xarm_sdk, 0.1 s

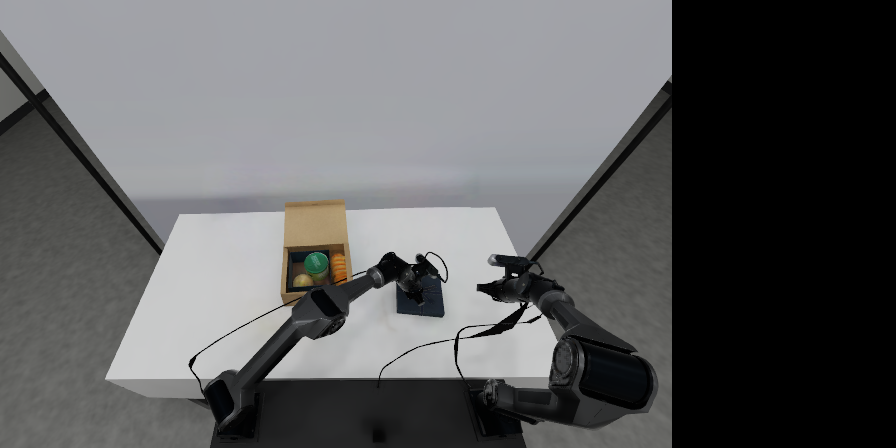R 282 -389 172, 42 -8 -90, 17 99 -1, 7. L 350 -190 55, 15 -40 -90, 93 36 0, 24. Camera -123 48 966, 64 2 -76, 0 -100 -3
right.set_servo_cartesian([281.5, -388.7, 171.8, -179.6, 25.3, 170.2])
right.set_gripper_position(61)
left.set_servo_cartesian([350.2, -190.0, 55.0, -179.7, 25.5, 110.9])
left.set_gripper_position(203)

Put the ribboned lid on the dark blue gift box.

right.set_servo_cartesian([281.6, -388.8, 172.0, -179.6, 25.4, 170.2])
left.set_servo_cartesian([350.1, -190.2, 43.8, -179.9, 25.7, 110.8])
left.set_gripper_position(198)
